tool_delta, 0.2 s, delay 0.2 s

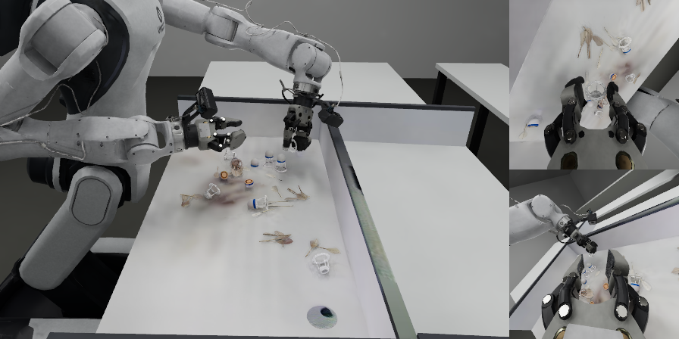R -34 436 1006, 96 0 30, 26 49 -83, 40. L 111 535 1124, -21 87 -44, -71 -45 -55, 40. Camera 653, 0 48 88, 100 0 0

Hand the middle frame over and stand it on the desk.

R500500500500500500500 L511526491480511472460
